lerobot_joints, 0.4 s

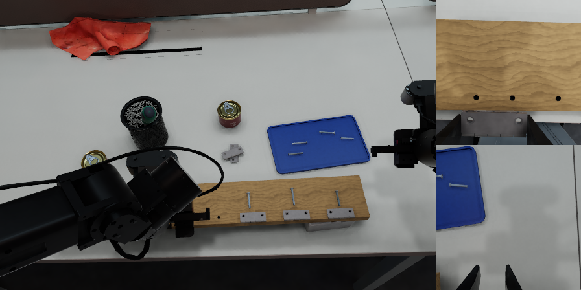R joints 1 77 57 -38 2 2, 337 -295 122, 50 0 -86, 1 -100 1, 20. L joints -50 77 55 -53 -19 -51, 215 130 96, 34 0 -94, 5 -100 2, 46. Camera -3 -10 691, 53 7 -85, 3 -100 -7
{"right_j1.pos": 1.0, "right_j2.pos": 77.1, "right_j3.pos": 57.0, "right_j4.pos": -38.5, "right_j5.pos": 2.1, "right_j6.pos": 1.7, "right_grip.pos": 22, "left_j1.pos": -50.1, "left_j2.pos": 76.9, "left_j3.pos": 55.4, "left_j4.pos": -53.2, "left_j5.pos": -19.2, "left_j6.pos": -51.3, "left_grip.pos": 52}

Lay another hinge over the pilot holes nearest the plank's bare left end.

{"right_j1.pos": 1.0, "right_j2.pos": 77.1, "right_j3.pos": 57.0, "right_j4.pos": -38.5, "right_j5.pos": 2.1, "right_j6.pos": 1.7, "right_grip.pos": 23, "left_j1.pos": -50.1, "left_j2.pos": 77.4, "left_j3.pos": 55.2, "left_j4.pos": -53.4, "left_j5.pos": -20.0, "left_j6.pos": -51.6, "left_grip.pos": 46}
